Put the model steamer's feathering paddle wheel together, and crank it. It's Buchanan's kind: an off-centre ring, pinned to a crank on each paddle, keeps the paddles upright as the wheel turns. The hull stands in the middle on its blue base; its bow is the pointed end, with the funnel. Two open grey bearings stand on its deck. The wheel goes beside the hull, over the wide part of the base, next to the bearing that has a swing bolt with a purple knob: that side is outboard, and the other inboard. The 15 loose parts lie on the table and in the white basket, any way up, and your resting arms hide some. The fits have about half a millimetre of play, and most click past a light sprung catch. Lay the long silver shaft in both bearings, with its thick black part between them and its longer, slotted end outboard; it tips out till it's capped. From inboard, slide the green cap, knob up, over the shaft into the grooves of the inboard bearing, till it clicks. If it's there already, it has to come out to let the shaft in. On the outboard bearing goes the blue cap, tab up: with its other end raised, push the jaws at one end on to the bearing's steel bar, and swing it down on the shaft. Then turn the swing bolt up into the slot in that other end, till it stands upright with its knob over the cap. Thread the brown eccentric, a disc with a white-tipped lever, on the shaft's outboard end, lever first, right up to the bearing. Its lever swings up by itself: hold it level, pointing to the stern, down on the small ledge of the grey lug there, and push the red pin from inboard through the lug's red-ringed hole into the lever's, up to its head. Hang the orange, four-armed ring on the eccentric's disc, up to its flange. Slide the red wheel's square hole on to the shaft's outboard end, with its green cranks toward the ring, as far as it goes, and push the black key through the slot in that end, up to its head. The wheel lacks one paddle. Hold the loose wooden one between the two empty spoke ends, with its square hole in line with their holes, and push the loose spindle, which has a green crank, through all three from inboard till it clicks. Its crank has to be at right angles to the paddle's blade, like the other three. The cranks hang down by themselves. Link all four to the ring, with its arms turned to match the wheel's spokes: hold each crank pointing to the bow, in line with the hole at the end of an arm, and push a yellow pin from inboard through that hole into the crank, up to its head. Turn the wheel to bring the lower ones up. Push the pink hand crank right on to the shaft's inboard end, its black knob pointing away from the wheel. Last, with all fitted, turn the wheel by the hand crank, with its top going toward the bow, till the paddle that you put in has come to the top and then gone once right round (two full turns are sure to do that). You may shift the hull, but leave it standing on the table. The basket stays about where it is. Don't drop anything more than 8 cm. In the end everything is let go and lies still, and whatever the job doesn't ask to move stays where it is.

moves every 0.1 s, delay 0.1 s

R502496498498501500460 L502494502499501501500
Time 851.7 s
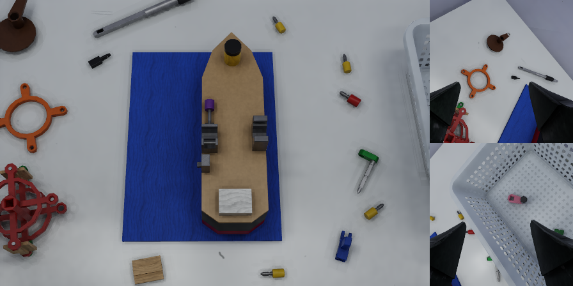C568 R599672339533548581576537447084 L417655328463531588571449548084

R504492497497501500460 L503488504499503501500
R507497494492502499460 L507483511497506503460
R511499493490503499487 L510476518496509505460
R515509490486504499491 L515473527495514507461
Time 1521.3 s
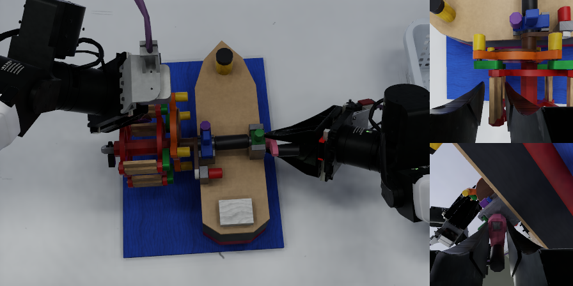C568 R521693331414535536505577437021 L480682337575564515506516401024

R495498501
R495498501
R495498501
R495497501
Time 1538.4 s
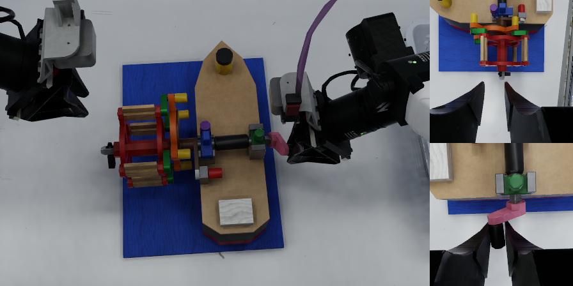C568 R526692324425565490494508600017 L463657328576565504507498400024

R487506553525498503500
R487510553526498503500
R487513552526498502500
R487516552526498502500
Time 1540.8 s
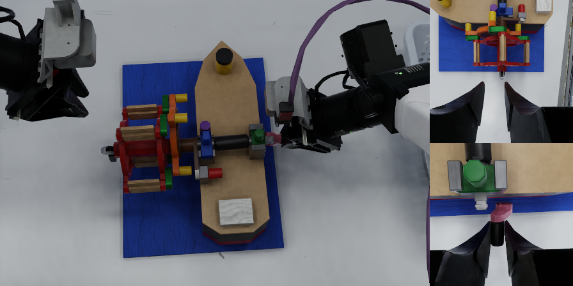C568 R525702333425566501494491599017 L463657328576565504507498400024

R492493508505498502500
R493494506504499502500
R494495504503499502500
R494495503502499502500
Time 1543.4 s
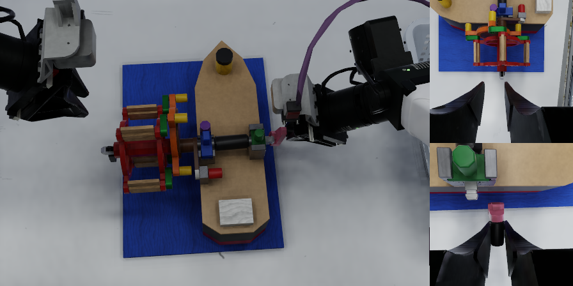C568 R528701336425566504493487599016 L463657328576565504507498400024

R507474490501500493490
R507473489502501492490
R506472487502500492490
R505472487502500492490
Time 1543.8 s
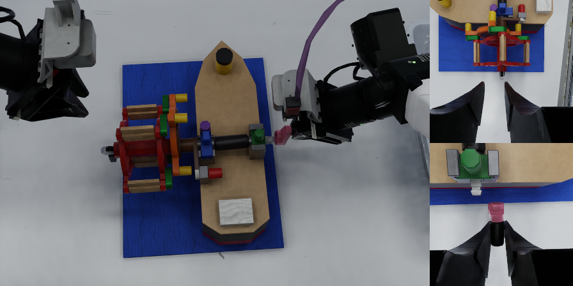C568 R529696334429571504492487599016 L463657328576565504507498400024

R505473487501501492490
R505474487500502491490
R504474486500502491490
R503476486500502492490
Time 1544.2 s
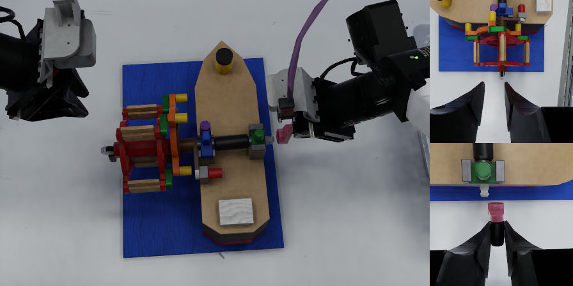C568 R529691333433574503490487599016 L463657328576565504507498400024

R502478486500503493490
R502482488500503495490
R501485491500503496490
R503487493500503498490
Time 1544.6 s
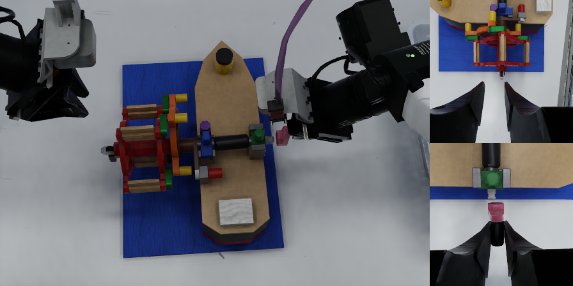C568 R527688331437578503489487599016 L463657328576565504507498400024

R503488495500503498490
R504488495500503499490
R504488495500503499490
R503488495501503499490
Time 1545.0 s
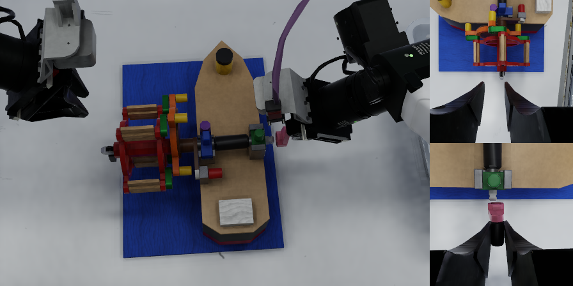C568 R527688331438578503489488599016 L463657328576565504507498400024

R503489495501503499490
R503489495501503499490
R503489495501503499490
R504489495
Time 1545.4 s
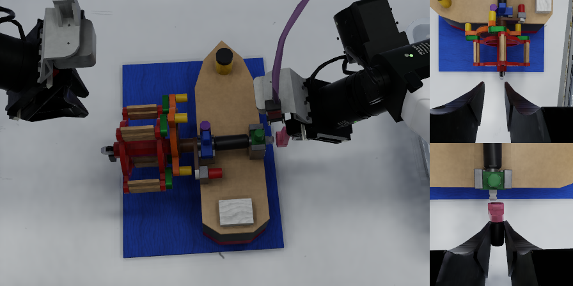C568 R527688331438578503489488599016 L463657328576565504507498400024

R504489494
R504489494
R504489494
R504489494
R504489494
R503490495
R502494496
R501499497
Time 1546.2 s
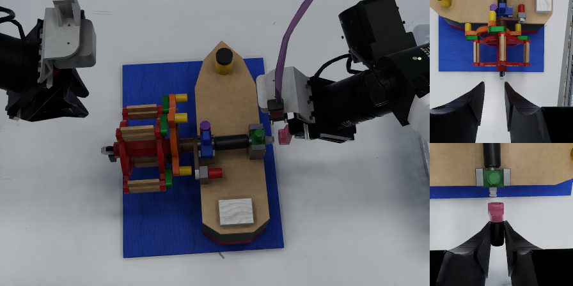C568 R528685330438578506491486599016 L463657328576565504507498400024

R500503498
R500503499
R500502499
R500502499
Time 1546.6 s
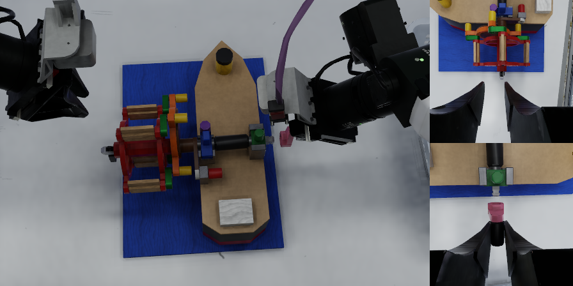C568 R528685329438579505492487599016 L463657328576565504507498400024

R500502500
R500502500
R500502500
R499502500
R499502500
R499502500
R500502500
R499502500
R498502501
R497503501
R497503501
R497504502
R497504502
R497504503
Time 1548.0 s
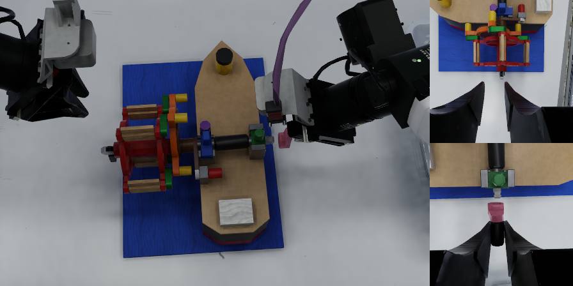C568 R528685329439579505492487599016 L463657328576565504507498400024

R496504503
R497504503
R497504504
R498504504
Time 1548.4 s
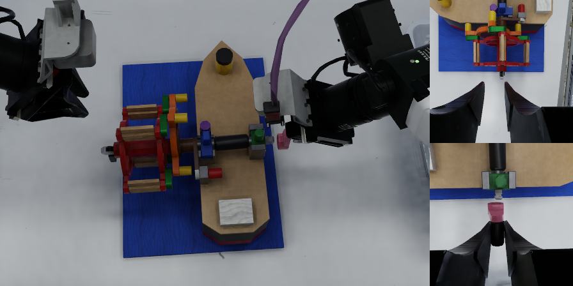C568 R527685328439579504492488599016 L463657328576565504507498400024

R498504504
R498504504
R498504504
R498504504
R498504504
R498504504
R498504504
R499504503
R499504502
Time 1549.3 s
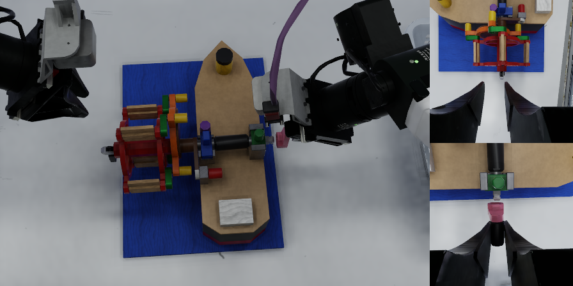C568 R527685329438579505492487599016 L463657328576565504507498400024

R500504501
R500504501
R500504501
R500504501
R500504501
R500504501
R500502501
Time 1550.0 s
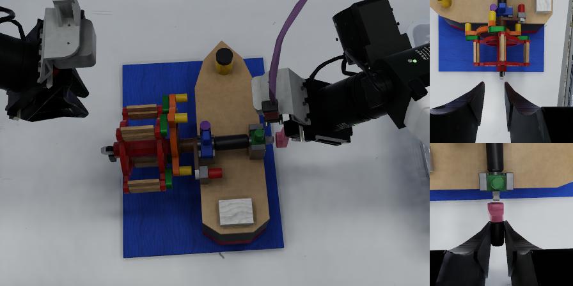C568 R527686329439579505492488599016 L463657328576565504507498400024

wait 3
R499499501
R499499501501500499490
R498499502
R497499501
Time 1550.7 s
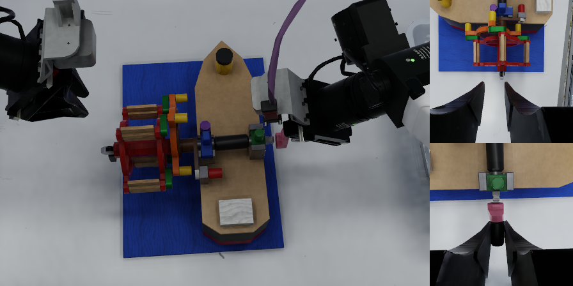C568 R527686329439579505492488599016 L463657328576565504507498400024

R497498502
R496498502
R496497502
R496498501
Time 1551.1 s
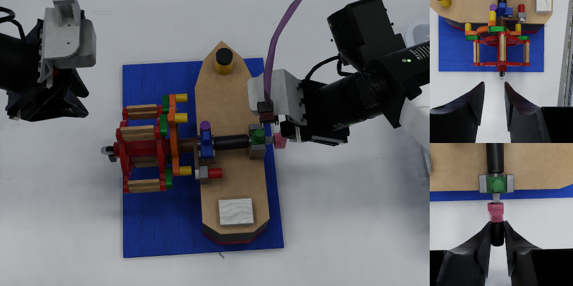C568 R526686329440580505491488599016 L463657328576565504507498400024

R496498501
R495498501
R495498500
R494498500
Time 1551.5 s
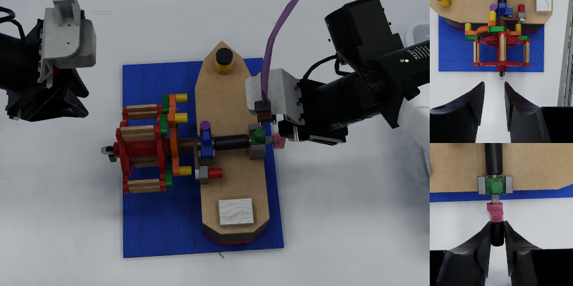C568 R526686330440580505492487599016 L463657328576565504507498400024

R494498500
R494498500
R494498500
R494498500
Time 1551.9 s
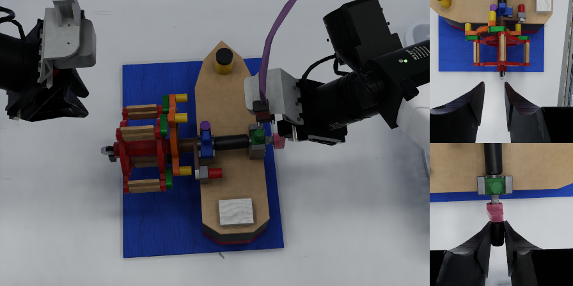C568 R526686330441580506492488599016 L463657328576565504507498400024

R495498500
R495498500
R496499499
R497500499
R498500499
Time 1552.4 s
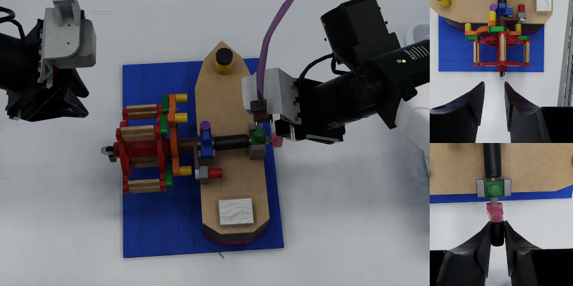C568 R525686330441580506492487599016 L463657328576565504507498400024

R498500499
R498500499
R498500499
R498500499
R498500499
R498500499
R498500499
R498500498
R498500498
R499501499499499503490
R499502499499499503490
R497502498499499503490
R496502498
R498502497
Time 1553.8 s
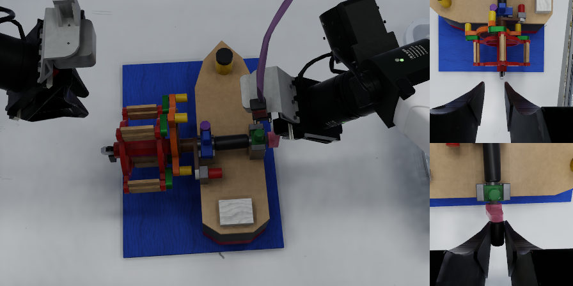C568 R524685330439579505491487599016 L463657328576565504507498400024

R497502497
R496502497
R496502498
R496502498
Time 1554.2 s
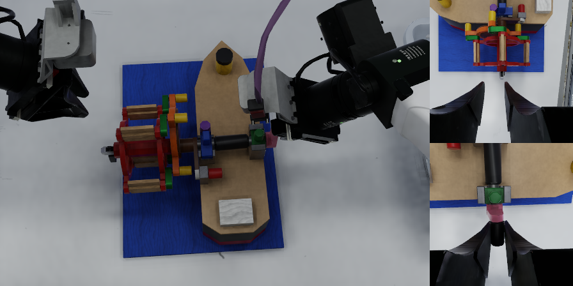C568 R523686330438579505491487599016 L463657328576565504507498400024

R497502498
R497502499
R496502499
R496502499
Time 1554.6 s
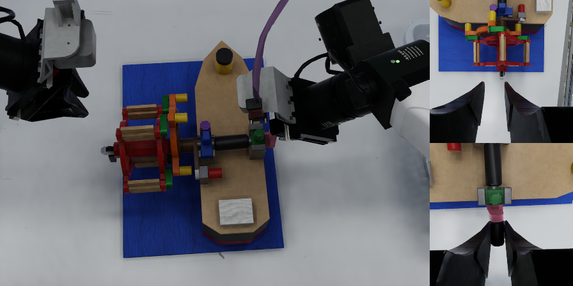C568 R522686330438579505492488599016 L463657328576565504507498400024

R496502499
R496501499
R496501499
R496501499
R496501499
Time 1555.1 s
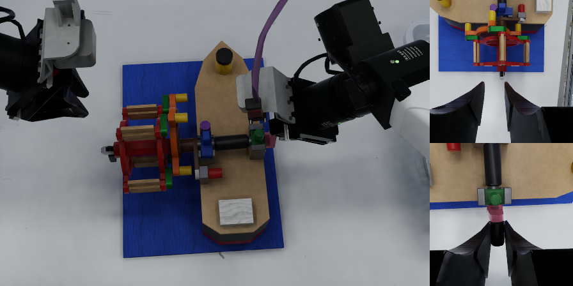C568 R522686330439579505492488599016 L463657328576565504507498400024

R496501499
R496501499
R496501498
R496501498
R496501498
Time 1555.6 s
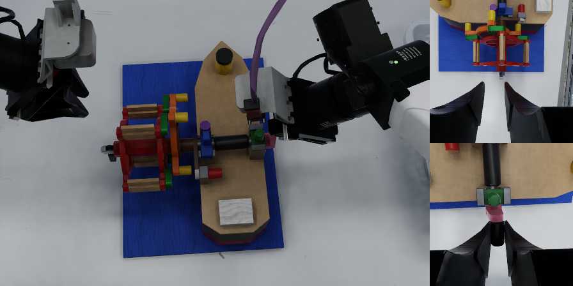C568 R522686330439579506492487599016 L463657328576565504507498400024

R496501498
R497501498
R497501498
R497501497
R498500498500499501514
R500500499500500500511
R500500499500500500510
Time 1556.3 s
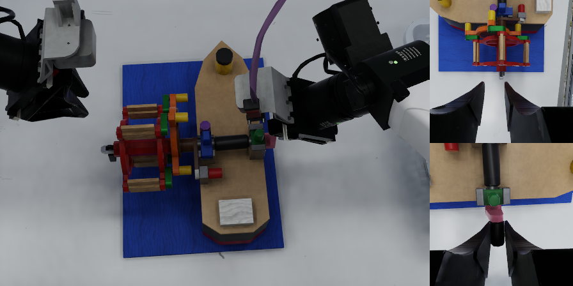C568 R520685330438578506491486599027 L463657328576565504507498400024

R506502500
R514502502498503498500
R518502502498503498500
R519502502498503497500
